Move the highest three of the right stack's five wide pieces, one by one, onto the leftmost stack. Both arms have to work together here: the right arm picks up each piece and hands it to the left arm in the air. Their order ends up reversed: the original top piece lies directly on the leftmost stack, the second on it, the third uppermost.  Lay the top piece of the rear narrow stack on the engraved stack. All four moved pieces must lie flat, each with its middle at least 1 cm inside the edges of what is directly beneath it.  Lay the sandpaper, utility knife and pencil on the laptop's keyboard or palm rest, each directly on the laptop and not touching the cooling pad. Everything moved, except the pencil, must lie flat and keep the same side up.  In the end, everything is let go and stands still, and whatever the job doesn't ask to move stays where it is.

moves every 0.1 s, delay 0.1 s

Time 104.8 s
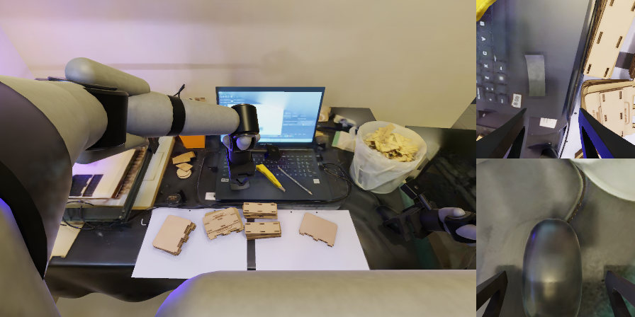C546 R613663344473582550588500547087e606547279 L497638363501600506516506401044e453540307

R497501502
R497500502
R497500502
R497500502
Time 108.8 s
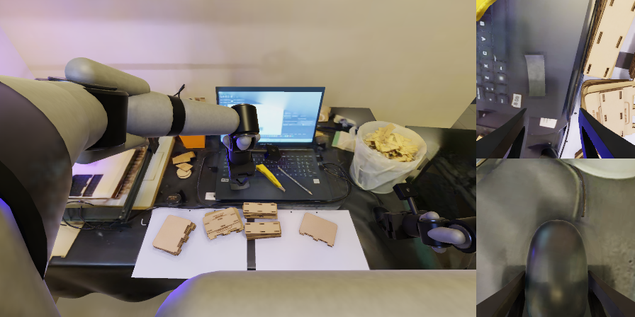C546 R606663343492582557599500514052e607546278 L497638363501600506516506401044e453540307

R502500497500503500500
R502500497
R501501497
R502500497
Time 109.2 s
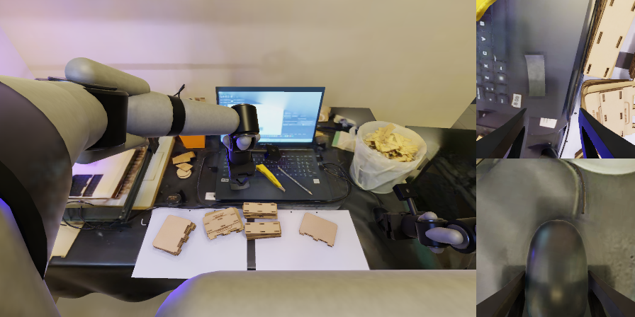C546 R606663342494582557599500511052e607546278 L497638363501600506516506401044e453540307

R502500498
R502500498
R502500498
R501499499
R501499499
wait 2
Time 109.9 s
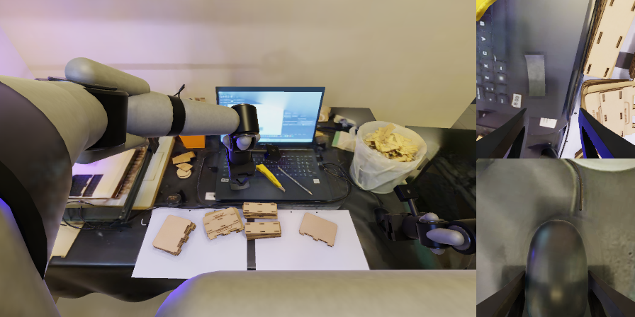C546 R606663341494582557599500510052e607546277 L497638363501600506516506401044e453540307

R499500500500499500526
R499501499500499500526
R499501499500500500517
R498501499
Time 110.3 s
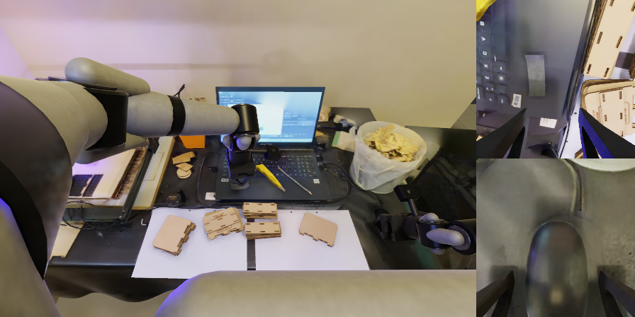C546 R606663341494582557599500510077e607545277 L497638363501600506516506401044e453540307

R500493499
R500486498
R503473493
R506462491
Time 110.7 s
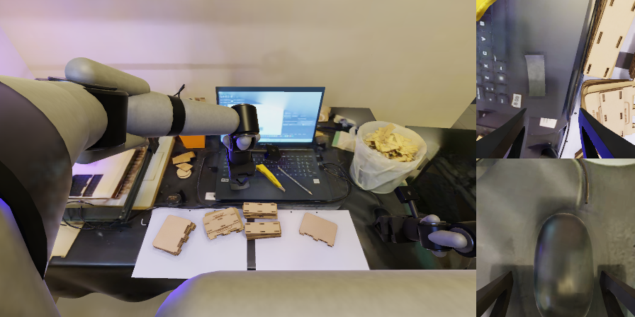C546 R605661339493582556599501511077e608543276 L497638363501600506516506401044e453540307

R507460487
R508462485
R506471487
R505478491
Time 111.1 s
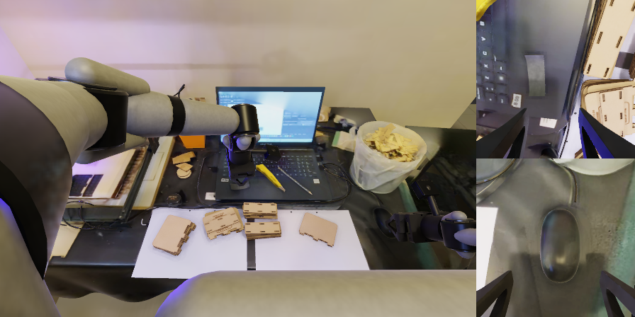C546 R607646332494582557600501509077e611531268 L497638363501600506516506401044e453540307

R502488497
R501494501
R500497502
R500497502
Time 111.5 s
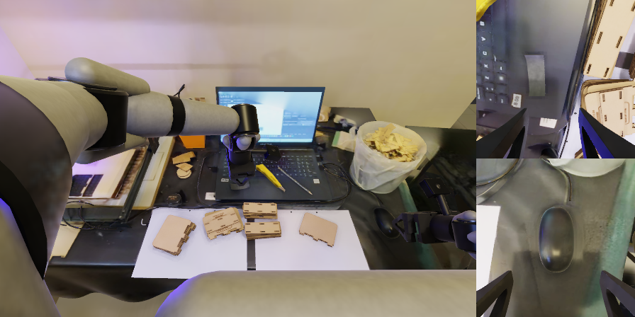C546 R607644331494582557600501509077e612527265 L497638363501600506516506401044e453540307

R500498502
R500498502
R500498501
R500498501
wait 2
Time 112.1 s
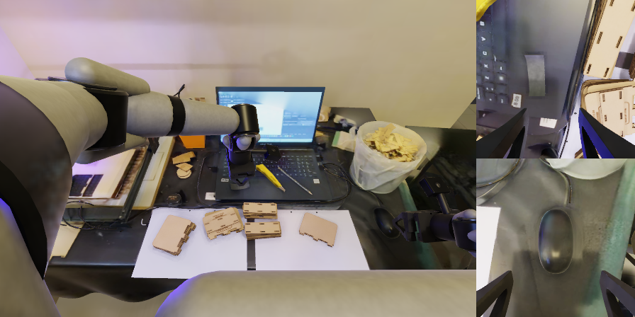C546 R607643331494582557600500510077e612527265 L497638363501600506516506401044e453540307

hold
hold
hold
hold
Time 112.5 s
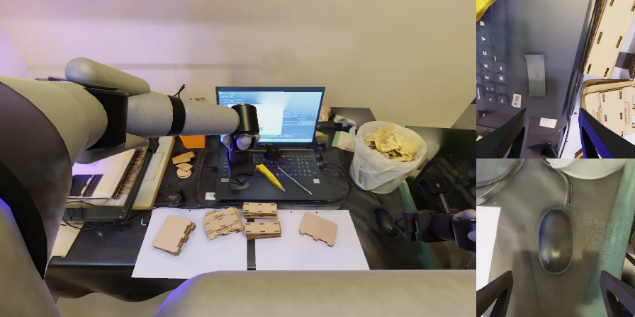C546 R607643331494582557600500510077e612527265 L497638363501600506516506401044e453540307

hold
hold
hold
hold
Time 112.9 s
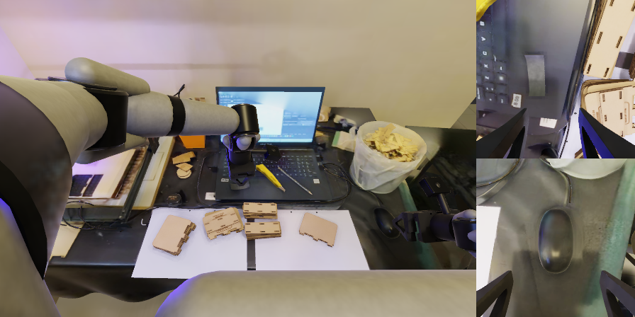C546 R607643331494582557600500510077e612527265 L497638363501600506516506401044e453540307

hold
hold
hold
hold
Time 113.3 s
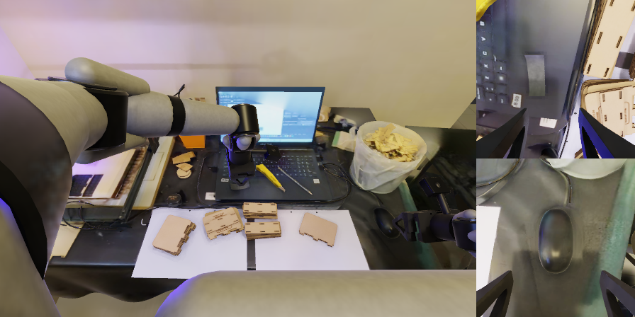C546 R607643331494582557600500510077e612527265 L497638363501600506516506401044e453540307

done
